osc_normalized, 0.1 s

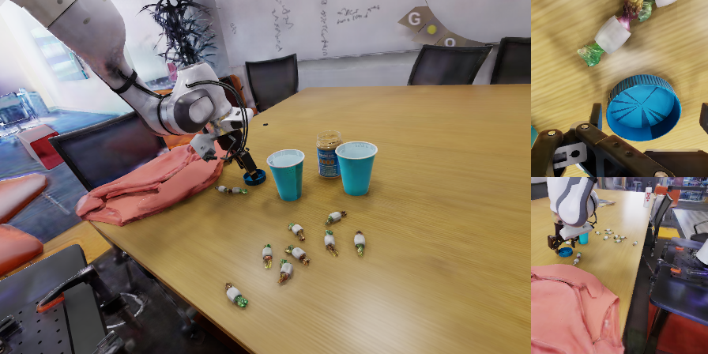R 667 172 29, 23 -5 -97, 26 96 1, 88. Camera 281 -424 415, 52 69 -50, 73 -66 -17

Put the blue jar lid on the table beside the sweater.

[-0.003, 0.001, 0.080, 0.000, 0.000, 0.000, -1.00]
